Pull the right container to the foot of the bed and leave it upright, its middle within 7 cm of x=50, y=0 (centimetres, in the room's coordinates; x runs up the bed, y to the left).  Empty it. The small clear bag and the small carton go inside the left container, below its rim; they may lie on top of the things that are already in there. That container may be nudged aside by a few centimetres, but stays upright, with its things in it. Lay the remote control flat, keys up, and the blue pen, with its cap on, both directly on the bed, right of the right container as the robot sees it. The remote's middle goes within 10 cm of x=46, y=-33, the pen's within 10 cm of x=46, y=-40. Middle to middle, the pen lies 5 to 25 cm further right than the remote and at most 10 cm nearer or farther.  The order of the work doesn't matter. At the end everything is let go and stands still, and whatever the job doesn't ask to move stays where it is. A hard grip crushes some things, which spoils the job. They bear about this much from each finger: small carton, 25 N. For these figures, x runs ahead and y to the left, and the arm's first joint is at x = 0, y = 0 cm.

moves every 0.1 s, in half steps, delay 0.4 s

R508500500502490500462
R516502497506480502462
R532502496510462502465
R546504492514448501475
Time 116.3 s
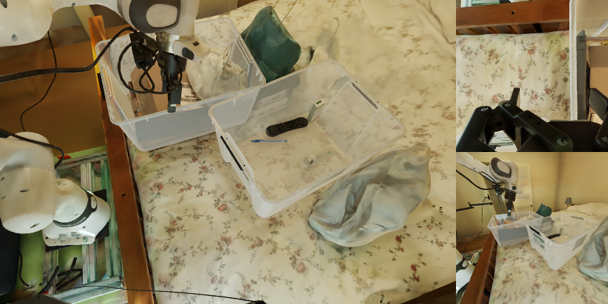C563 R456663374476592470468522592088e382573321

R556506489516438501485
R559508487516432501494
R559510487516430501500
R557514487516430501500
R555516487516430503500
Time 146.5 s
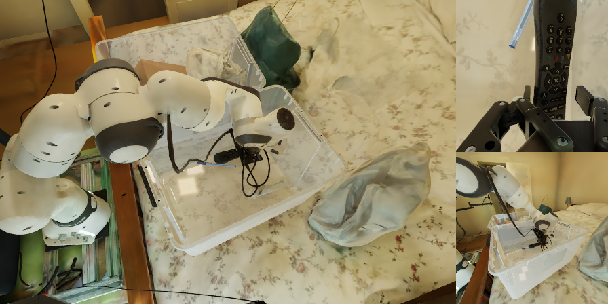C563 R516745379470593519466471589062e446611332

hold
hold
R498500500498502500460
R498500500498502500460
R496500500498502500460
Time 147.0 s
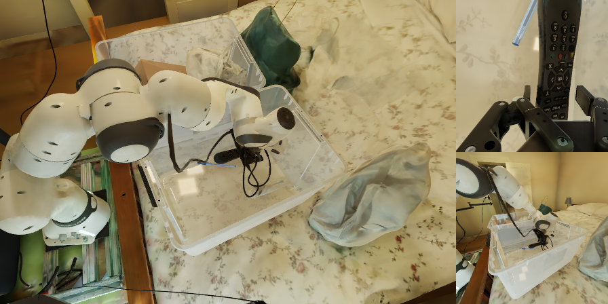C563 R517746379471594518465472589062e447611332

R496500500500502502460
R492504498500502502460
R488512495500502502466
R488514495498502504468
R488514495498500504468
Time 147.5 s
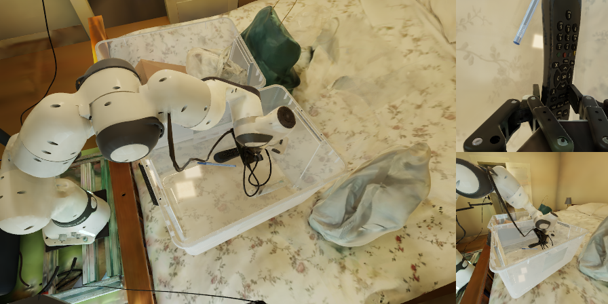C563 R518745379471594518465472589038e447611332

R488514495498500504468
R488514495
R488514495
R488514495
R488514495
R488514495
R488514495
R483494487
R479472481
R475442471
R468414462
R466404456500500504473
R464398458500500504476
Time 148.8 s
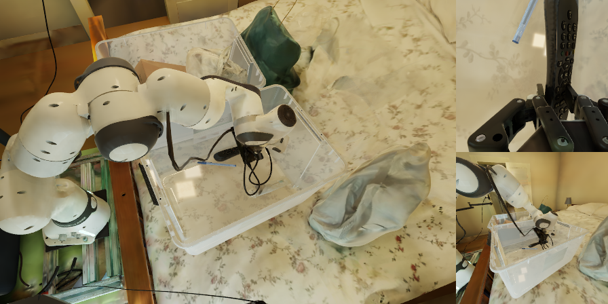C563 R518744379472594518465473589032e446610332

R466416468500500504477
R469436477502500502477
R471454485502498502477
R473466489
R478470491
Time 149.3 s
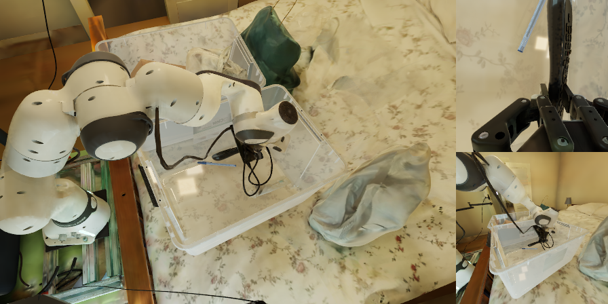C563 R517736375472594517465473590023e443605331

R482470493
R486470493
R488474497
R492484498
R494494502
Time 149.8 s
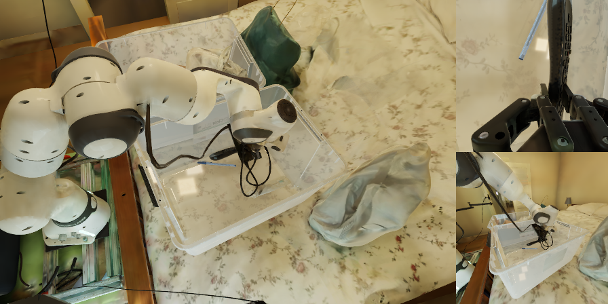C563 R515732374472594517466474590023e440601329

R498504502
R500508504
R504506504
R506506504
R508504504
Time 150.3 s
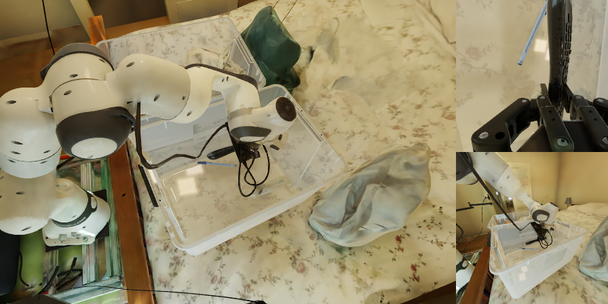C563 R513728373471594517465473590023e438598328

R508504504
R508504504
R506504504
R506504504
R506504506
R506504504
R506502504
R504500504
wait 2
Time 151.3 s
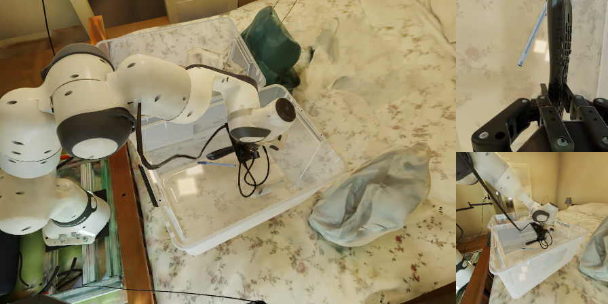C563 R513728373471594517465472589023e438599328

hold
hold
hold
R503478488
R511456475
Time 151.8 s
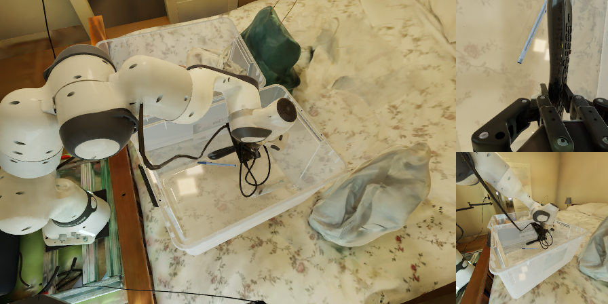C563 R514729373471594518465472589023e438599328

R520416453
R527382433
R532358418
R532346412
R530346410
R530352410
R530358408494498500490
R531364404492496500490
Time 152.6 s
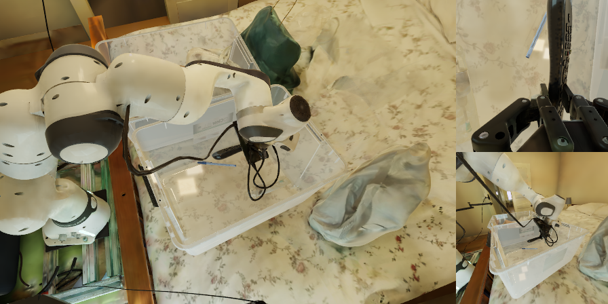C563 R519717367471594520466471589023e436596325

R531374394492496498490
R532380386492498498490
R530392372492498498490
R527402362492498500490
R525418351494496500490
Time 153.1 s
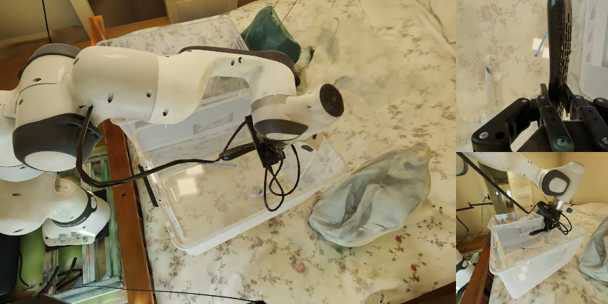C563 R527686351471593521465469589023e431591319

R522432345494496498490
R522452339494496498490
R522466337494496500490
R520480335492496500490
R522490333492498500490
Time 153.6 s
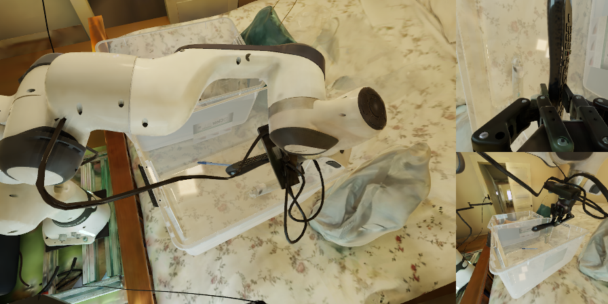C563 R531666329472594521464470588023e432591312

R520520337492498500490
R518546341494498500490
R512588367494498500490
R507620390492498502490
R508644424492498500490
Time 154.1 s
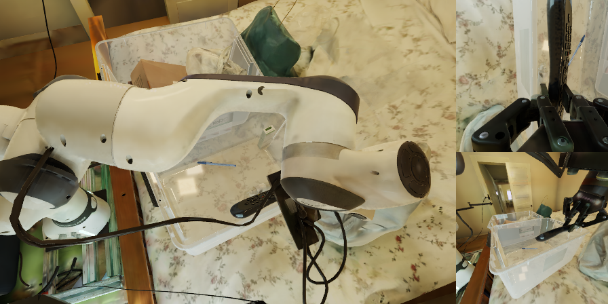C563 R534659300474594521462470588023e435594304

R503660448490498498490
R498666466490498498490
R491666470490498498490
R487664473490498498490
R485662471490498498490
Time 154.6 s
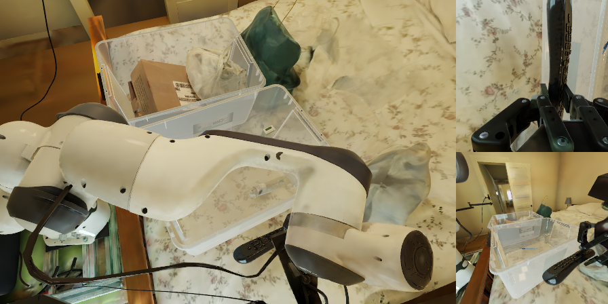C563 R536676279473594523462468587023e440601297

R485650471492498498490
R485640471492498498490
R489608473492498498490
R491580476492498498490
R493556480492498496490
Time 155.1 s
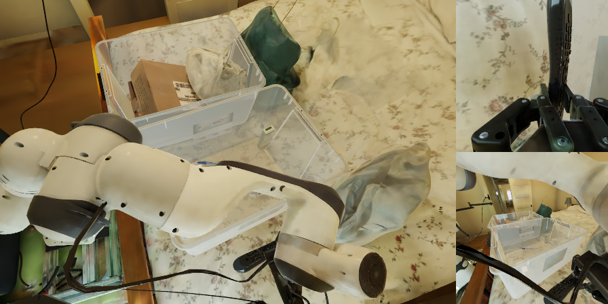C563 R535707277473594522462469587023e444606295

R495542482492498496490
R493538484492498496490
R491540484494498498490
R491544484494498498490
R491546484494498498490
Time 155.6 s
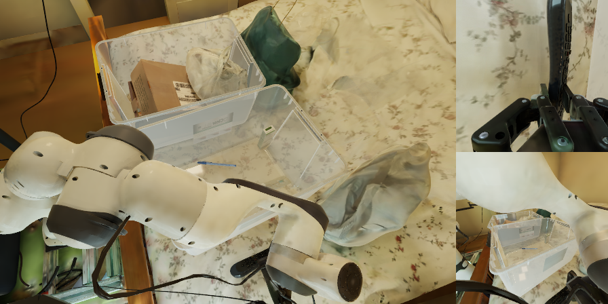C563 R534725275473594522462469587023e447612294

R493536484494498496490
R495524486494498496490
R495512488494498496490
R495508488494498498490
R495508488494498498490
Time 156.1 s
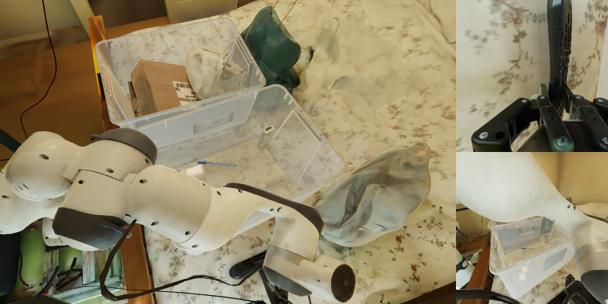C563 R533732274473594521462469587023e448614293

R495508488494498498490
R495508488494498498490
R495508488494498498490
R495510488494500498490
R495510488
R495510488
R495510488
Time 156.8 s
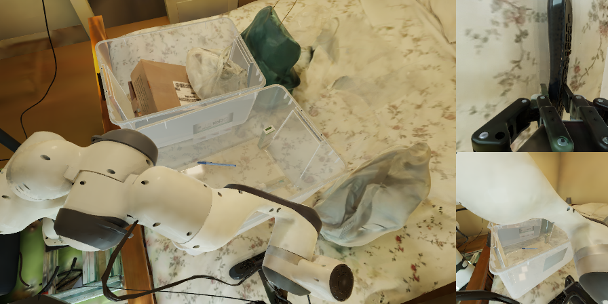C563 R533733274473594521461470587023e449615293

R495510488
R495510488496500498540
R495510488496500498540
R495510488496500498540
R494504494498500502540
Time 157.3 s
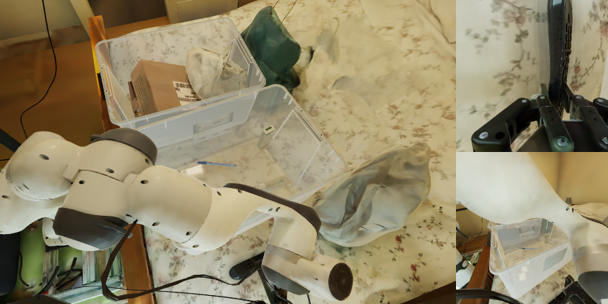C563 R533733274473594520461470587023e448614293

R496498500498500502540
R500494502500500500536
R500494504500500500527
R500494504500500500518
R500494504500500500509
